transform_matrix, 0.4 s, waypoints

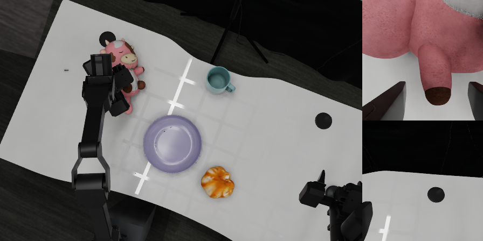R 355 -263 393, 77 -4 -64, -3 -100 2, 86. L 474 412 97, 27 16 -95, -67 -67 -30, 41. Camera 295 124 1387, 10 2 -99, 27 -96 0
right matrix: 0.639 -0.032 0.769 0.355 -0.007 -0.999 -0.036 -0.263 0.769 0.018 -0.639 0.393; gripper: 0.086
left matrix: 0.688 -0.674 0.268 0.474 -0.722 -0.673 0.161 0.412 0.072 -0.304 -0.950 0.097; gripper: 0.041

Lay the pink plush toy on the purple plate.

right matrix: 0.639 -0.032 0.769 0.355 -0.006 -0.999 -0.036 -0.263 0.770 0.018 -0.638 0.394
left matrix: 0.687 -0.676 0.269 0.477 -0.723 -0.672 0.160 0.414 0.072 -0.304 -0.950 0.086; gripper: 0.000
